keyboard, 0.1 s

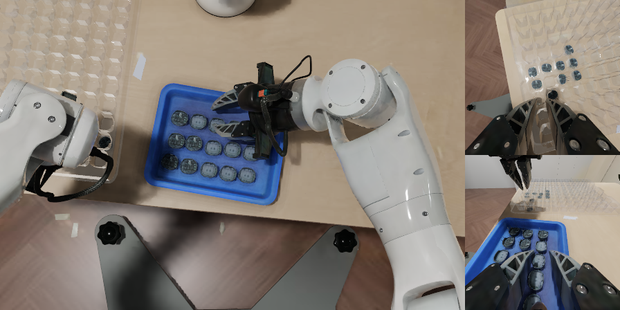R -5 826 212, -77 64 4, 5 -1 100, 32. L -260 816 157, -26 96 9, 32 0 95, 14. Camera 869, 2 98 18, 100 -2 0

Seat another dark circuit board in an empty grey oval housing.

R> x1 L> a7 q3
